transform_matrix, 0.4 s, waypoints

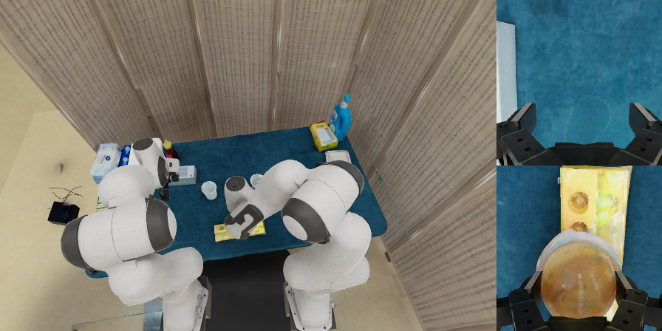R 283 23 69, 0 1 -100, -99 -14 0, 62. L 396 332 172, 0 0 -100, -99 -12 0, 85. Camera -197 -31 1209, 56 0 -83, -3 -100 -3
right matrix: 0.138 -0.990 -0.003 0.283 -0.990 -0.138 0.009 0.023 -0.009 0.002 -1.000 0.069; gripper: 0.062
left matrix: 0.120 -0.993 0.000 0.396 -0.993 -0.120 0.000 0.332 0.000 0.000 -1.000 0.172; gripper: 0.085

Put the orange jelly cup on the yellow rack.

right matrix: 0.138 -0.990 0.000 0.285 -0.990 -0.138 0.009 0.023 -0.009 -0.001 -1.000 0.059; gripper: 0.022
left matrix: 0.120 -0.993 0.000 0.396 -0.993 -0.120 0.001 0.332 -0.001 0.000 -1.000 0.172
